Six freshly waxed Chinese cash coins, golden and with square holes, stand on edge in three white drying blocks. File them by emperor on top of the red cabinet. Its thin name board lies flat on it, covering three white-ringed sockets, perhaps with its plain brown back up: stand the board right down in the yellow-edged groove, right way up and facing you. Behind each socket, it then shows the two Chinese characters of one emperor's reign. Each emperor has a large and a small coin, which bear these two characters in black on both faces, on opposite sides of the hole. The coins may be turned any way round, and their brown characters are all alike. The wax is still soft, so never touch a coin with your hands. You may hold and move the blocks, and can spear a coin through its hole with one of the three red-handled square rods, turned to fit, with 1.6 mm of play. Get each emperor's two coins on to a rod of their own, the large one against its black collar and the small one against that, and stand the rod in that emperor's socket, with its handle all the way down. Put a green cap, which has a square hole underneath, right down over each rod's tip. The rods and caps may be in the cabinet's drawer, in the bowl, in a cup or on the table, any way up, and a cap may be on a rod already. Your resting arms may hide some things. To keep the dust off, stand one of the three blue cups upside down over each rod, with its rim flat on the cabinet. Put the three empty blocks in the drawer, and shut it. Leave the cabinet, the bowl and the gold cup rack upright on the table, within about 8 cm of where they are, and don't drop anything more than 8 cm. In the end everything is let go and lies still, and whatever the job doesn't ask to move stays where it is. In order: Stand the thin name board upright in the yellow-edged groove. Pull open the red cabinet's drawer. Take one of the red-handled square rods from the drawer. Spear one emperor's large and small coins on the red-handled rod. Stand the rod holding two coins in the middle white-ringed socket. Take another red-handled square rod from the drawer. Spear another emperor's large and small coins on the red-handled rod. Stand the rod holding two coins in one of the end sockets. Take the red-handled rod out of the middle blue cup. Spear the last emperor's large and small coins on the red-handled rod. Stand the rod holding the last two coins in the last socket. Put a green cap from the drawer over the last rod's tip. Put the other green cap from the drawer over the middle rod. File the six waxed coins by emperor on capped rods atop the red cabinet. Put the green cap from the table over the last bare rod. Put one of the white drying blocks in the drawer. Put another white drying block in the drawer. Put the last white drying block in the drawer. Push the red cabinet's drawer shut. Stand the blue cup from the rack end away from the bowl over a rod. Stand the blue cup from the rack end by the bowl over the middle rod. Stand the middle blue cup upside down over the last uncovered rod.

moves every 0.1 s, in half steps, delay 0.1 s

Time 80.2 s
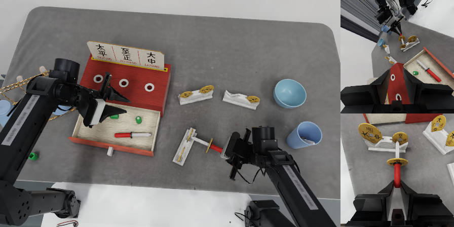C567 R549712304454584528541492591016 L472669327583555507460569440032

R485496519
R485494519
R481492521
R479492523
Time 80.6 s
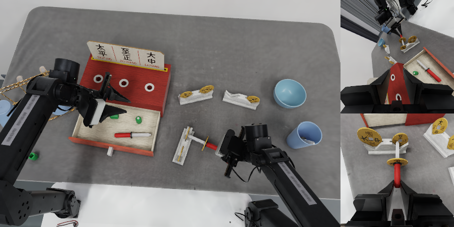C567 R546712305455585528541492591016 L472669327583555507460569440032

R483494521
R485494519
R487494517
R487494517
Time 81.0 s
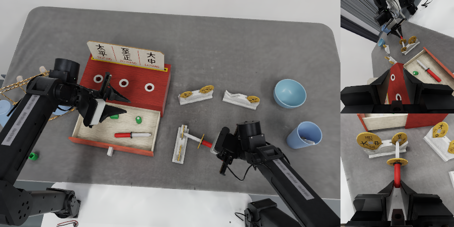C567 R543712307455585528541492591016 L472669327583555507460569440032

R487494517
R487494519
R489494517
R495494514
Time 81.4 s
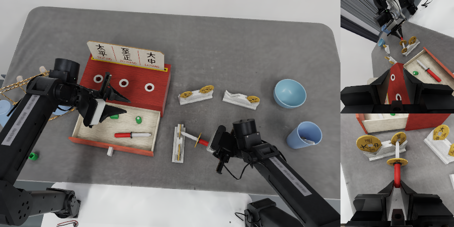C567 R541712308455585528541492591016 L472669327583555507460569440032

R499494512
R499494510
R499494510
R501496510
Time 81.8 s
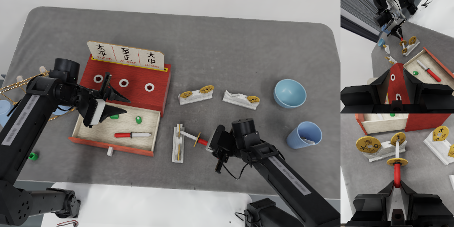C567 R540712309455585529541491591016 L472669327583555507460569440032

R502496508
R502498506
R502500504
hold
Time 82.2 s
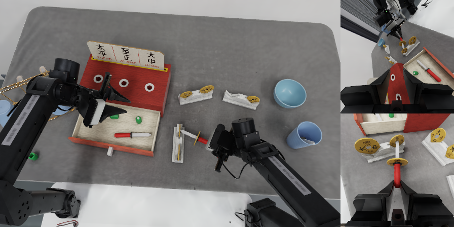C567 R540712310456585530541490590016 L472669327583555507460569440032

hold
hold
R496498502
R492496504
R486496507
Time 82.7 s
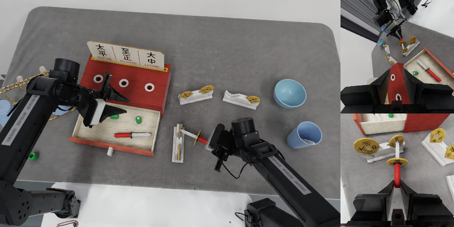C567 R539711310456585530541490591016 L472669327583555507460569440032

R484498507
R483498509
R488498507
R490498507
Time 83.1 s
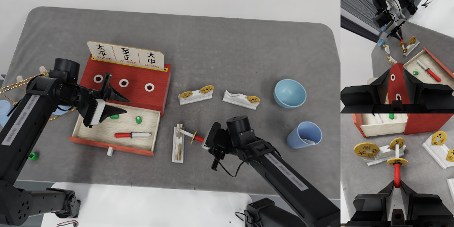C567 R537711311456585529541490591016 L472669327583555507460569440032

R487496509
R485496511
R485498509
R490498505
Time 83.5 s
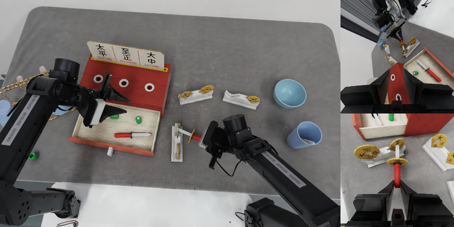C567 R535711312456585529541490591016 L472669327583555507460569440032

R496498504
hold
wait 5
R503500516500486502490
R508500529500472500490
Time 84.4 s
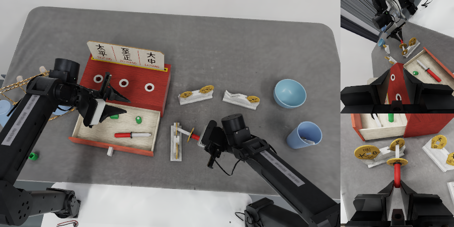C567 R535711314454585527537490592016 L472669327583555507460569440032

R510500531500460500490
R512502527502458498490
R509504525500456498490
R507504520500458498490
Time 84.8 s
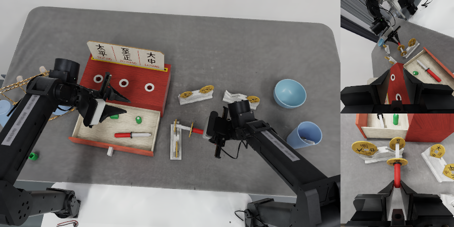C567 R536711321449584518517490598016 L472669327583555507460569440032

R503504510498470498490
R500504498498482498490
R496504492496490500490
R491504489496494500490
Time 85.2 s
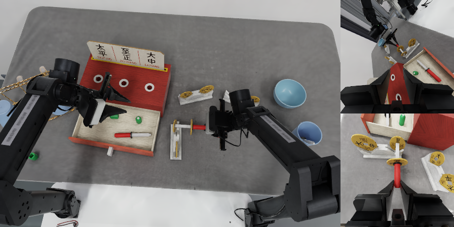C567 R536711324448584513504488599016 L472669327583555507460569440032

R485504487494496502490
R483504489494498502490
R483502491
R483502489
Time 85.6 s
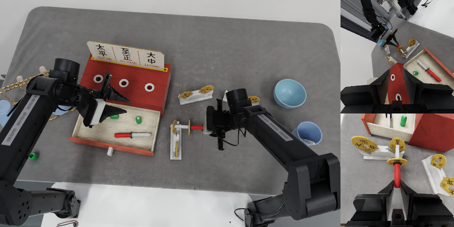C567 R533711324448585512503488599016 L472669327583555507460569440032

R483502489
R489502489
R495504490
R499504490
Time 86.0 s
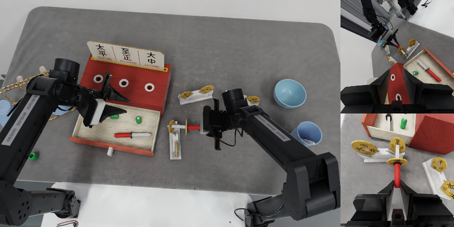C567 R532711324448585512503488599016 L472669327583555507460569440032

R498504492
R499504490
R499504490
R498502492
R498502492
R498502492
R498502492
R498502492
R498502494
R498502496
hold
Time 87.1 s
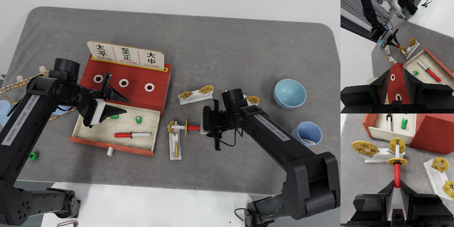C567 R531711324447584510503490599016 L472669327583555507460569440032

hold
R496498498501498514490
R494496498500498528490
R492490502502498536490
R489482511506500538490
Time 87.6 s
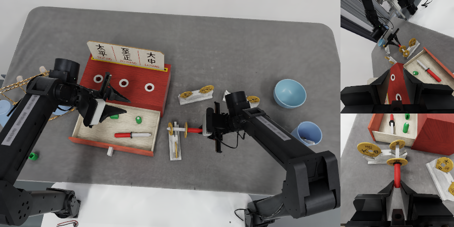C567 R531712321437577507503494600016 L472669327583555507460569440032

R489474515508500541490
R491470513508500541490
R493462512508500541490
R495458510508500541490
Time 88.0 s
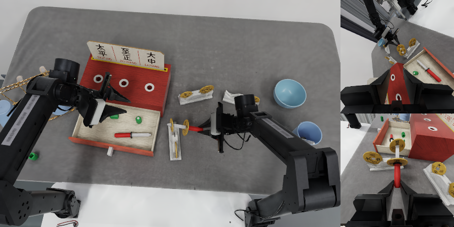C567 R530708322420560508506494600016 L472669327583555507460569440032

R496456508508500541490
R498456508506498538490
R498456508506498538490
R498454506506500540490
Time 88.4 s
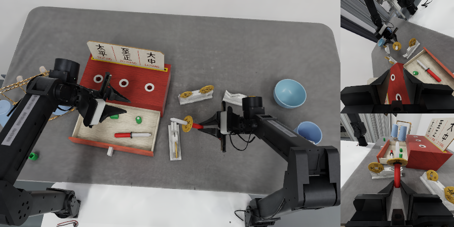C567 R529701322408539509507495600016 L472669327583555507460569440032

R500468506506500526490
R502480508505500512490
R502492508
R502494508
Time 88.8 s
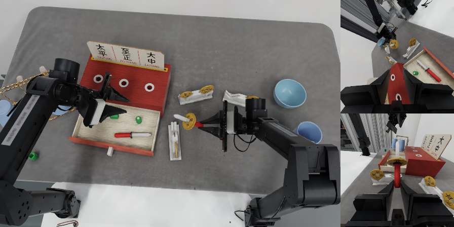C567 R528698322405528509508495600016 L472669327583555507460569440032

R502492506
R502492506
R502494504
R502496504
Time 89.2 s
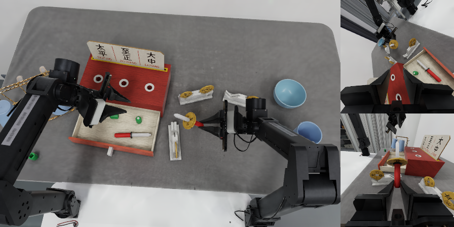C567 R529698323404528510508494599016 L472669327583555507460569440032

R502496502
hold
hold
hold
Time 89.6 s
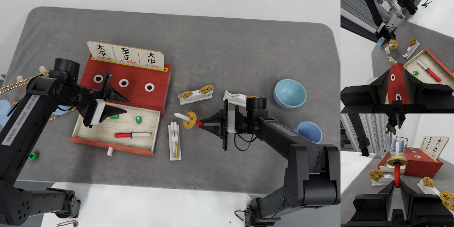C567 R529697323404528510509493599016 L472669327583555507460569440032

hold
R478480505506508506490 L498490498492494496500
R453460507511516511490 L496480498485486491500
R449452517515520511490 L496476496483484491500
R450450525515526511490 L494476496481482489500
R450450527513528513490 L494478498479480489500
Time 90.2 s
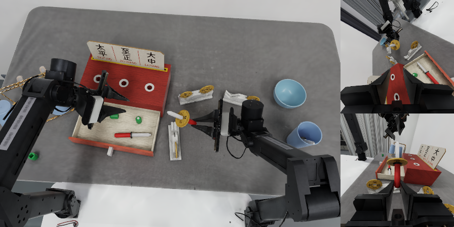C567 R519690323404520519516487598016 L471666326585552510468565431032

R454450525513528513490 L494478498479482489500
R454448527515530515490 L494478498479482489500
R452446527517532515490 L494478498479482489500
R456448527517530515490 L496478498481482489500
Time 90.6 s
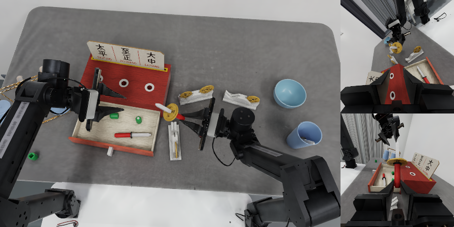C567 R507681324406508532530480593016 L470661326587547514483556419032

R458448530515532515490 L494478498479482489500
R456444529517534517490 L494476498479480489500
R460444528517532517490 L494478498481482489500
R462440530517532517490 L494478498481482489500
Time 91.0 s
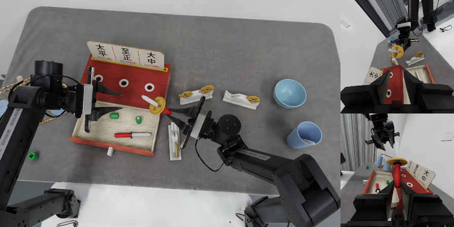C567 R498674326410500543541475588016 L469657325588544519495548412032

R458436530517534519490 L494478500479482489500
R464440528517532517490 L494480500481482489500
R466442528517534517490 L494478500481482489500
R462438528517534519490 L494476500479482487500
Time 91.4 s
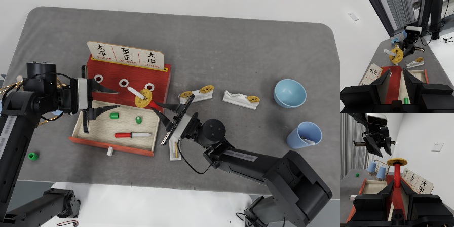C567 R486664328417487554555471578016 L467652325588541524510535407032

R466440524517532519490 L494478500481482489500
R491460519511524515490 L494474498479480487500
R511478519506518508490 L492470500475476486500
R515488515502514506490 L490468501473472486500
